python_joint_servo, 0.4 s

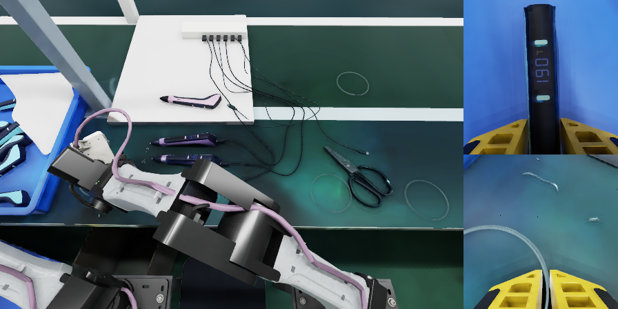R joints 67 144 109 -14 22 24, 296 313 13, 58 41 -71, 57 -82 0, 6. L joints 62 143 115 -25 -9 -13, 263 789 30, 13 59 -79, 98 -20 1, 23. Camera 53 -3 563, 45 1 -89, 1 -100 0
right.servo_j([1.171, 2.517, 1.905, -0.251, 0.388, 0.416])
right.gripper.move(0.006)
left.servo_j([1.084, 2.499, 2.009, -0.443, -0.160, -0.235])
left.gripper.move(0.023)

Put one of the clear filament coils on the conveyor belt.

right.servo_j([1.171, 2.488, 1.935, -0.344, 0.384, 0.420])
right.gripper.move(0.000)
left.servo_j([1.081, 2.504, 2.001, -0.422, -0.198, -0.239])
left.gripper.move(0.000)
